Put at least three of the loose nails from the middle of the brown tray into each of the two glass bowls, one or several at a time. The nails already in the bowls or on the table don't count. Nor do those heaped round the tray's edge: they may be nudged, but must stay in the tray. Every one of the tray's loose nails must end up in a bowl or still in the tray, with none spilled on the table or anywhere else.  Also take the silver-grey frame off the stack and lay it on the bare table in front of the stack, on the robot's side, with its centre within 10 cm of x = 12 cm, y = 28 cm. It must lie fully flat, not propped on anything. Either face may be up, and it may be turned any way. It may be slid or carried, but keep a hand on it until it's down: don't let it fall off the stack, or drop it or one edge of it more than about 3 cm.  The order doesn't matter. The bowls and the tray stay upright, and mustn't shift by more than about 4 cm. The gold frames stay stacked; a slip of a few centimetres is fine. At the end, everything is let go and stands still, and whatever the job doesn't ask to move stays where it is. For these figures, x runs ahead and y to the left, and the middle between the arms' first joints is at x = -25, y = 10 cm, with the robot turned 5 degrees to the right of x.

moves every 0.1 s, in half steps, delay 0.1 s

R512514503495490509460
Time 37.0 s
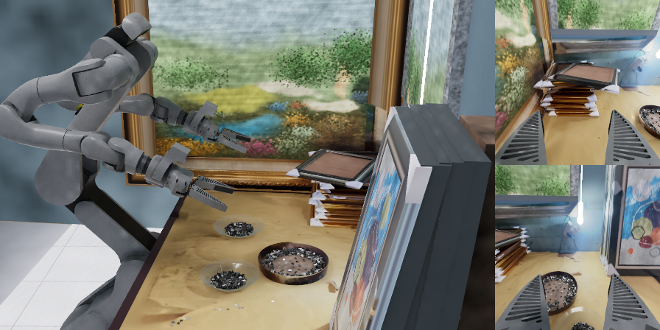C521 R489676625592537491491498400119e332626661 L502678756592538492491500400118e338625756

R523526506491478517460
R535526513490472519460
R539526515488470519460
R541526514488468519469
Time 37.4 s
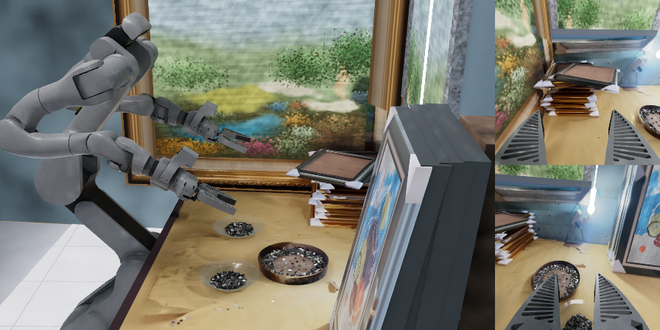C521 R492683626587549501506492400055e337638650 L502678756592538492491500400118e338625756

R543526514486468519493
R543528512486468519500
R541528510486468519500
R541528506486468521500
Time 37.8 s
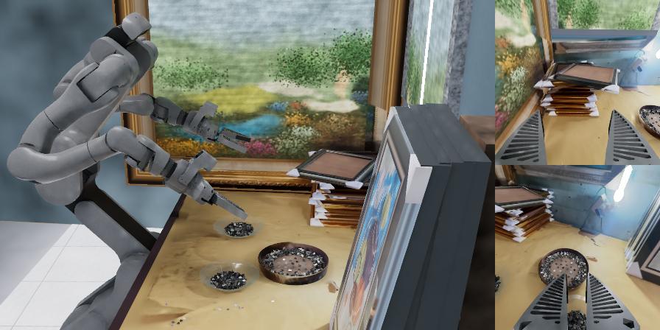C521 R499690629577562514529486405034e355654627 L502678756592538492491500400118e338625756

R541528504486468521500
R542524500484470520500
R539528505484470520500
R538526503484468522500e621454393
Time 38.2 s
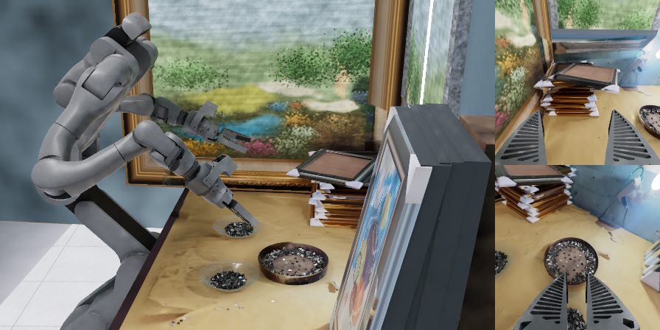C521 R505697631562575524551484415034e378656604 L502678756592538492491500400118e338625756

R538524499484468522500e622440401
R541520490484470520500
R544518494483470518500
R550514494483474518500
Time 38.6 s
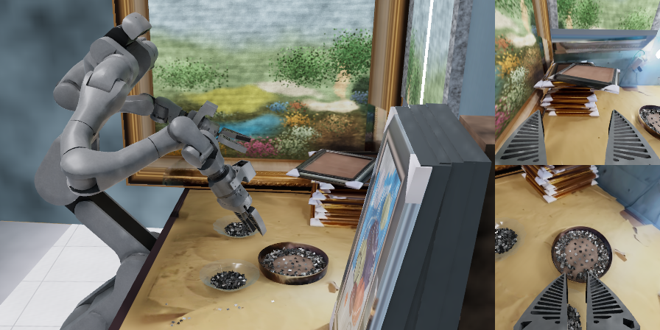C521 R510706634542586528571489431034e401647588 L502678756592538492491500400118e338625756

R556508493483476516500
R574504493481484514500
R588508498477492512500
R583498507483496508500
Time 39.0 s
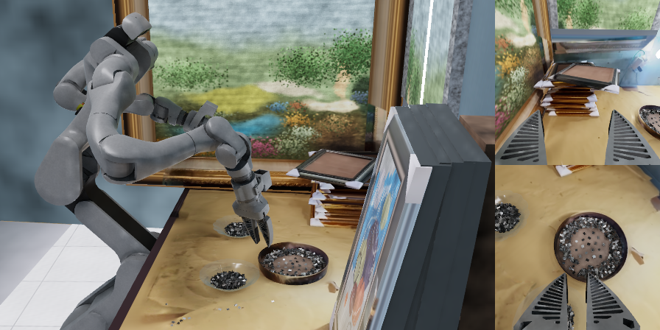C521 R514716634522595522582495444034e424639584 L502678756592538492491500400118e338625756

R584494517485494509500
R570518518479492516500
R562502519485494509500
R562502521485494509500e598462558
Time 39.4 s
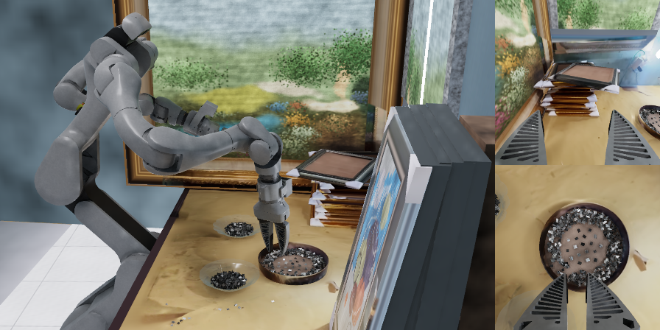C521 R525721636510599510586497448034e447636594 L502678756592538492491500400118e338625756

R548528516482494518500e601460573
R550506518487494509500
R540496521496496502500
R519510512
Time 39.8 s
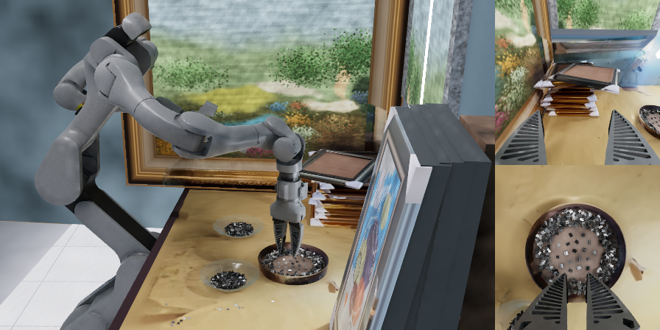C521 R532726638500600500587500451034e462630605 L502678756592538492491500400118e338625756

R515518507
R511520507e513494515
R507522505e513494515
R516514505
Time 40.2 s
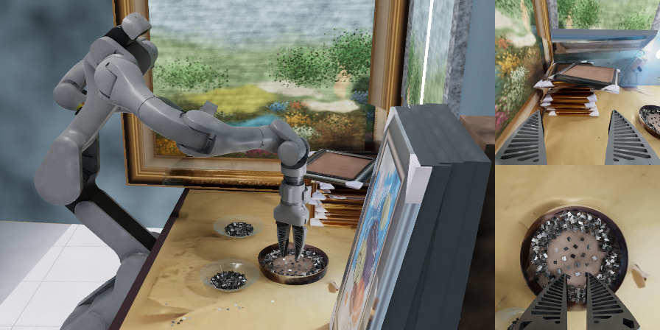C521 R534729640499600500587501451034e464630608 L502678756592538492491500400118e338625756

R510508505
R503512506
R502516504
R502518504
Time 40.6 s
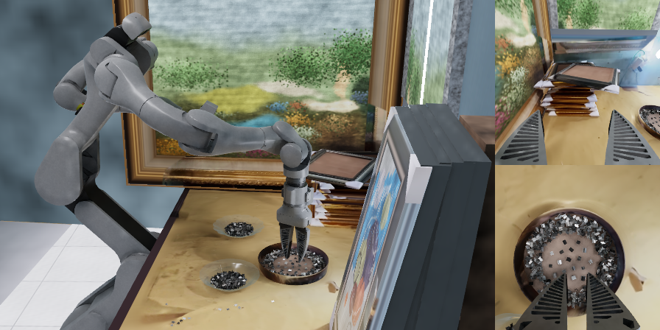C521 R537731640500600500587500451034e465630609 L502678756592538492491500400118e338625756

R500512502
R500510502
R500512502e507496507
R500516502e507496507
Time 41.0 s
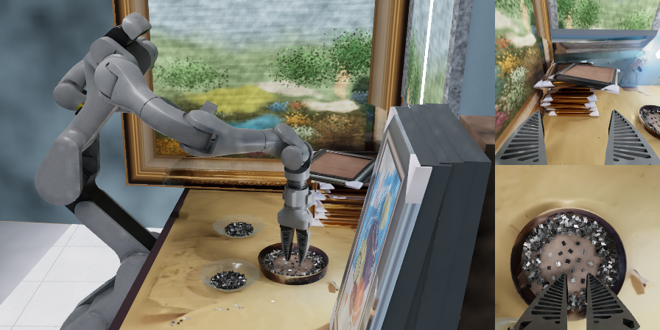C521 R537733640500600500587500451034e466631611 L502678756592538492491500400118e338625756

R508508501
R506502501
hold
hold
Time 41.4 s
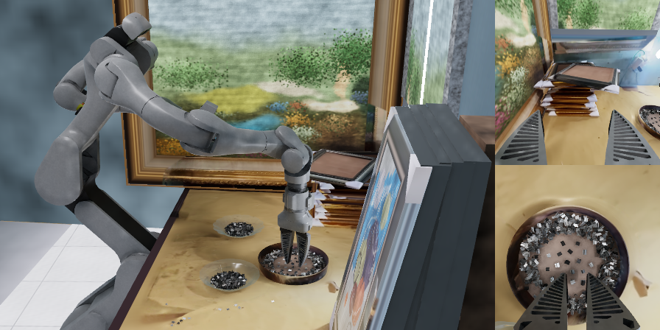C521 R537735640500600500587500452034e466631611 L502678756592538492491500400118e338625756

hold
R502502504
R505504506498498500500
R504504504
R504502504
R504502502
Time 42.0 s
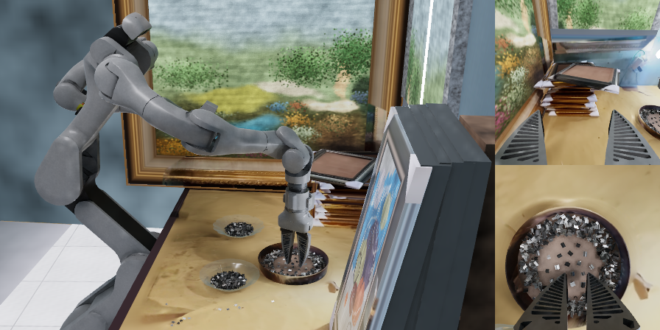C521 R538736641500600499588500452034e467631612 L502678756592538492491500400118e338625756

R502504500
R500504500
R498506498
R498506498
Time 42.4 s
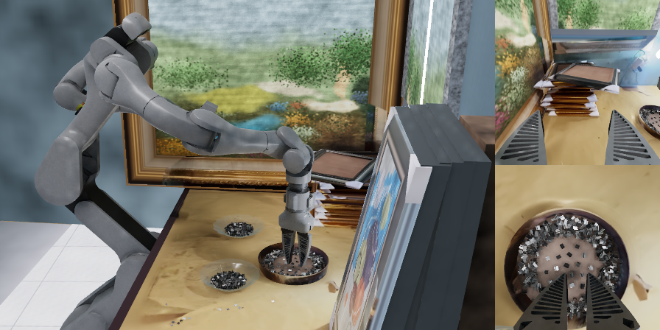C521 R538736641500600499588500452034e467631613 L502678756592538492491500400118e338625756

R500508498
R500508498
R500506498
R500510498
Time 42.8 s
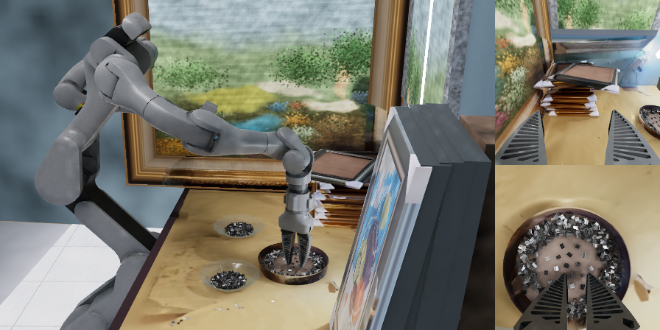C521 R538737641500600499588500452034e467631613 L502678756592538492491500400118e338625756

R500514500
R498512500
R498510500e504494500
R500510498e504494500
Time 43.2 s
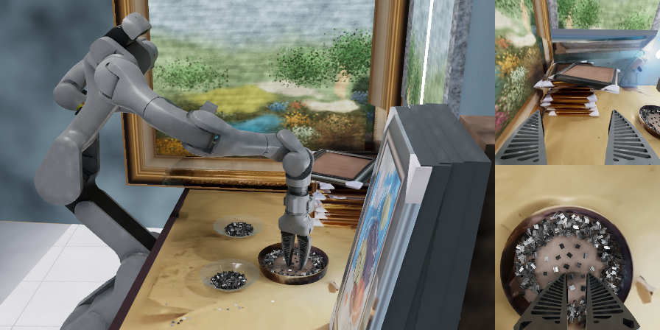C521 R538739641499600499588500452034e467632614 L502678756592538492491500400118e338625756

R506504499
R502508500
R500506500
R498504500
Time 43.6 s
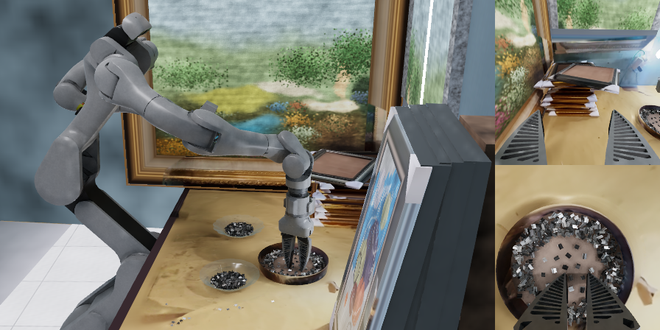C521 R538740641500600499588500452034e467631614 L502678756592538492491500400118e338625756

R498504500
R498504500
R498504500
R498504500
R498504500
R498504500
R496504500
R496504500
R498504500
R498504500
R496504500
R496500500
R498496500
R498498500
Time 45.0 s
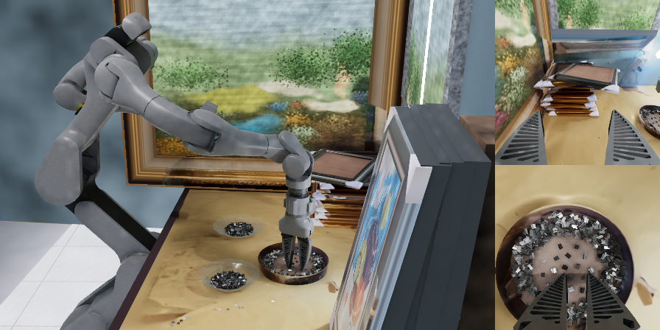C521 R538740641500600499588500452035e467632614 L502678756592538492491500400118e338625756

hold
R496502498
R496504498
R496504498500500502495
R496504500500500502495
R498502502500500500495
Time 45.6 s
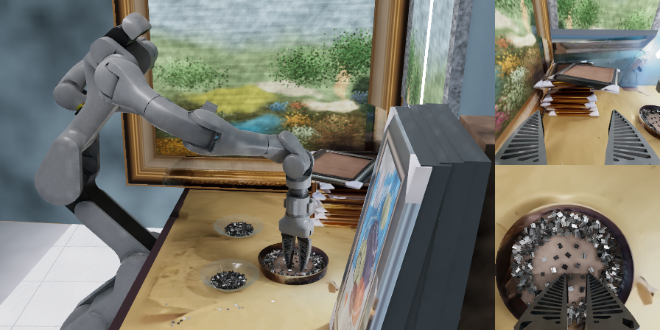C521 R538740641500600499588500452032e467631614 L502678756592538492491500400118e338625756

R500502502500500500495
R500502500500500500495
R498502500500500500495
R498502500500500500495
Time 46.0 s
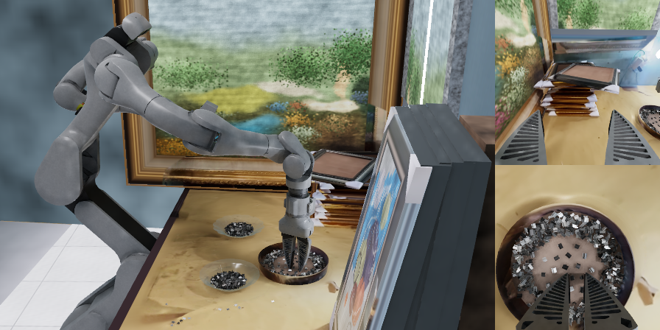C521 R538740641499600499588500452024e467631614 L502678756592538492491500400118e338625756

R500502500500500500495
R500502500500500500495
R502500498500500500495
R502500498500500498495
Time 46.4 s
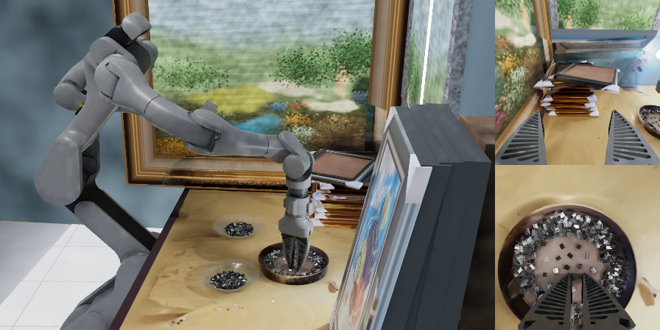C521 R538740641499600499588500452017e467631614 L502678756592538492491500400118e338625756

R502500498500500498495
R502500498500500500495
R502500498500500500495
R502500498498500500495
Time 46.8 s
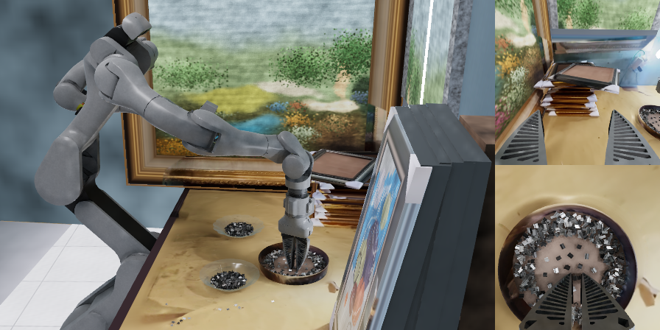C521 R538740642499600500588500453014e467632614 L502678756592538492491500400118e338625756

R502498498498500500508
R502494498
R502484498
R502476498
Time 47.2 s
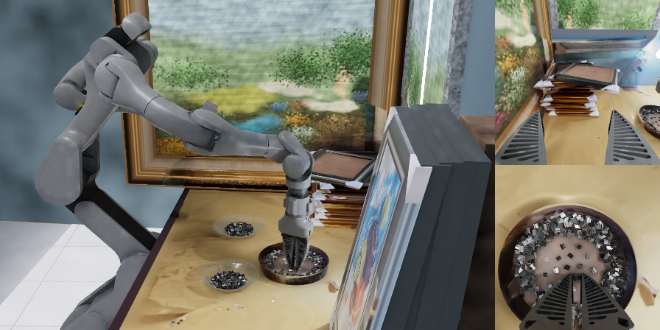C521 R538739642499600499588500453014e467631614 L502678756592538492491500400118e338625756

R502464496
R500456496
R502452498
R500454498
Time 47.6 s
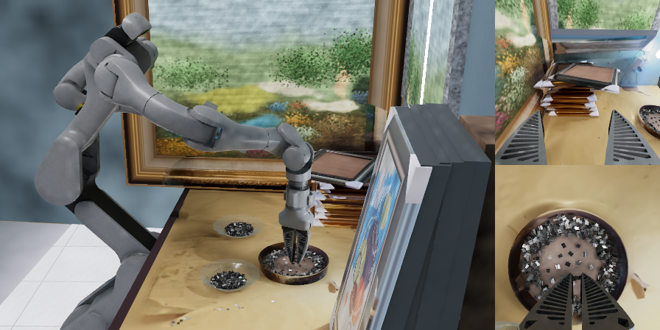C521 R538733641500600499588500453014e468628612 L502678756592538492491500400118e338625756

R500472498
R500488498
R496496500
R496498500
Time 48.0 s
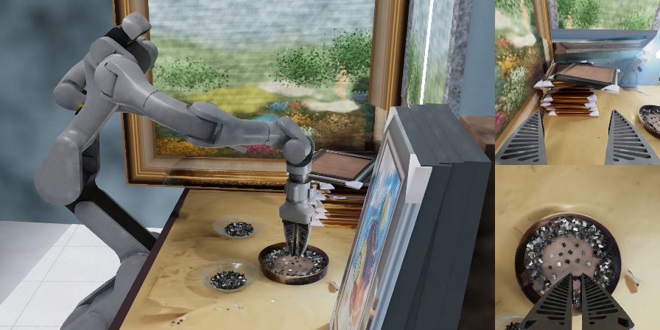C521 R539728641500600499588499453014e469626611 L502678756592538492491500400118e338625756

hold
hold
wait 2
R491498511
R482496524
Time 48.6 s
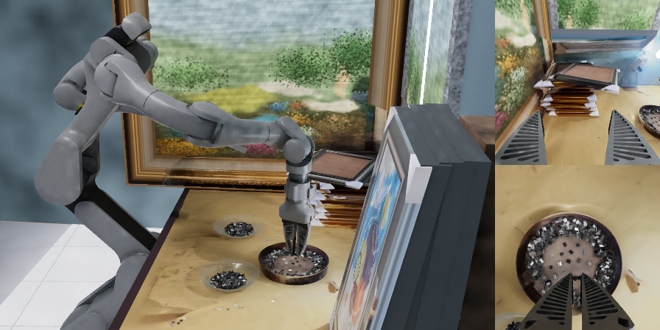C521 R538728642499600499588500453014e469626611 L502678756592538492491500400118e338625756

R472492545
R463494556
R473498539
R472500541
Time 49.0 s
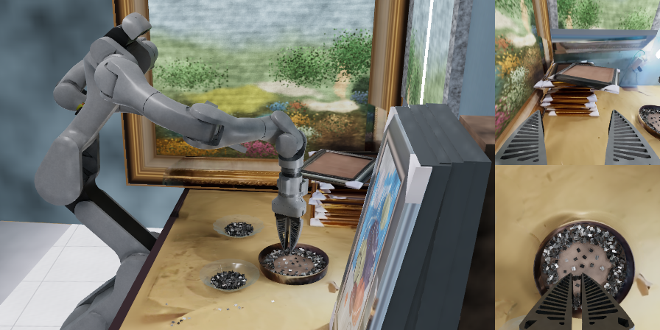C521 R532727649499600499588500452014e469626611 L502678756592538492491500400118e338625756

R467498553
R476494544
R486488543499498494500
R477490554
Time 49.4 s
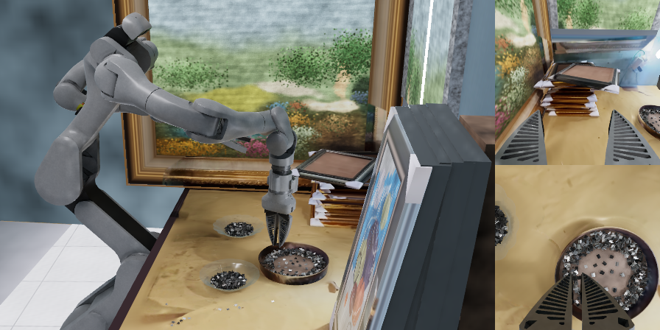C521 R524727658498600500588502452014e471623612 L502678756592538492491500400118e338625756

R482494544
R482494544
R469498553
R478498544
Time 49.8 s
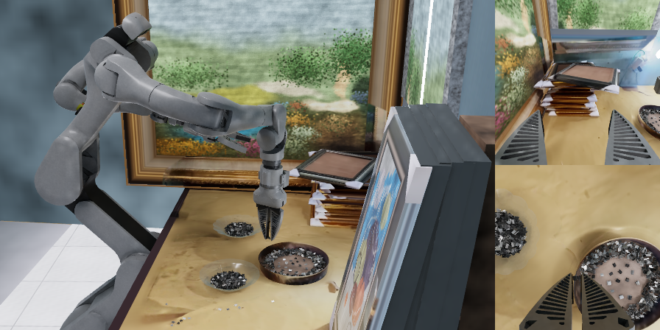C521 R517727668498600500588501452014e473620615 L502678756592538492491500400118e338625756

R478498544e512494523
R467498553e510498527
R480496548
R478498550
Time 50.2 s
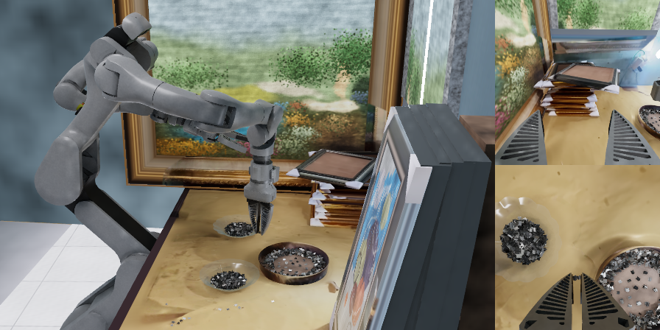C521 R510726677499600499588501453014e475619619 L502678756592538492491500400118e338625756

R467502561
R473502553e514480525
R473506553e518470524
R479500560
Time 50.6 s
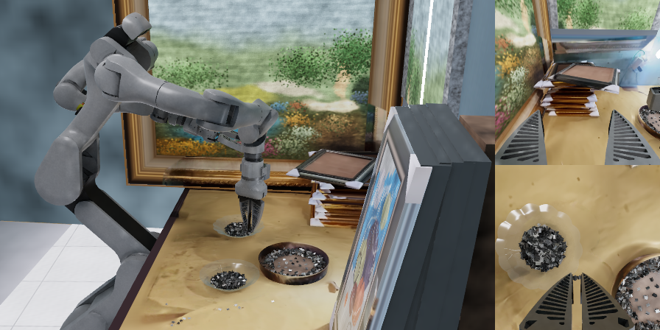C521 R503728685498600499588502452014e477620623 L502678756592538492491500400118e338625756

R486500549
R481508540e512482527
R477514540e513480529
R493504537
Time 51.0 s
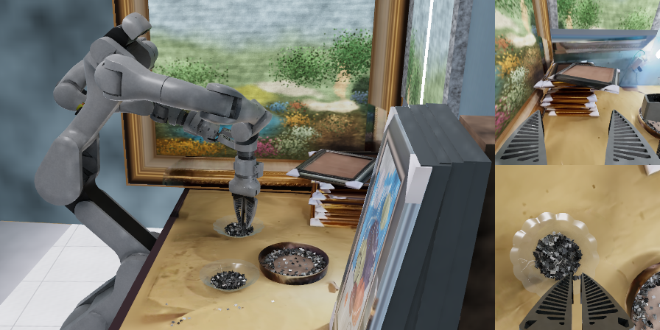C521 R497729694498600499588501453014e479617628 L502678756592538492491500400118e338625756

R497506528
R492512523
R488514523e506494522
R490512521e506490520
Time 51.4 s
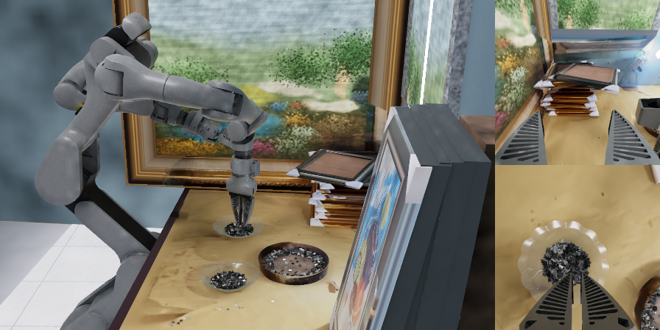C521 R495731698499600499588500453014e480616631 L502678756592538492491500400118e338625756

R500502520
R499504516
R497506512
R495508512
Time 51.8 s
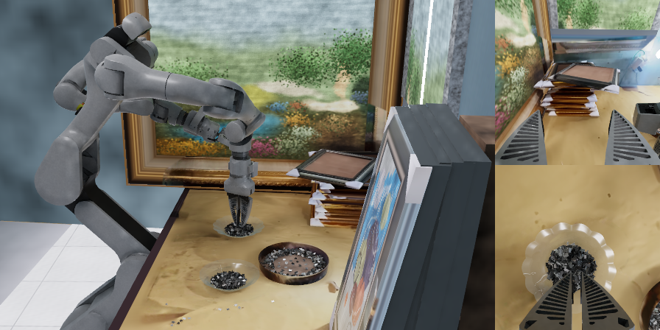C521 R494732701499600499588500453014e480615634 L502678756592538492491500400118e338625756

R495510510
R495510510e503494512
R497508510e503492512
R503500512
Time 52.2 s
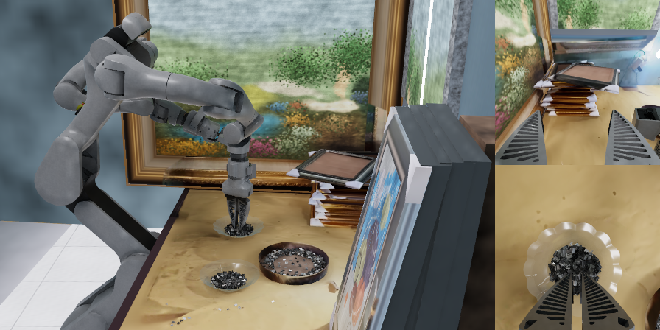C521 R492734702499600499588500453014e480615635 L502678756592538492491500400118e338625756

R503498508
R503500506
R502500504
R502500504
hold
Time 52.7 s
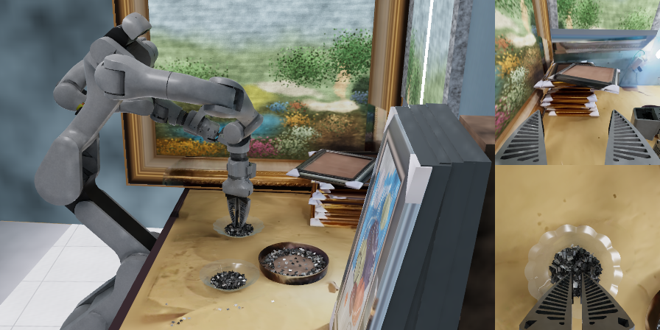C521 R492734703499600499588500453014e481614636 L502678756592538492491500400118e338625756

hold
hold
R500494500500502500525
R500488500500502500525
R515476485500500500515
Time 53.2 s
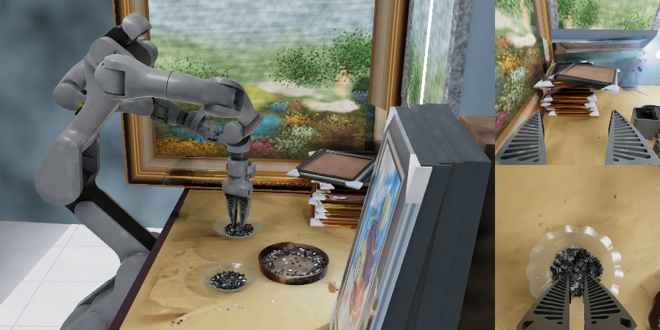C521 R492733703499600499588500452029e481614635 L502678756592538492491500400118e338625756

R530466471
R542466456500508498500
R547474446500516498500
R533484463500512500500
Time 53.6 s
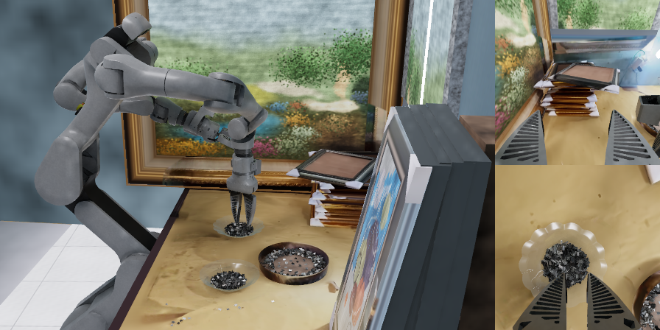C521 R496729698499600499587500451037e481610632 L502678756592538492491500400118e338625756

R533490463500520500500
R542494452500530500500e495486468
R544498454500528498500
R544496454500526498500
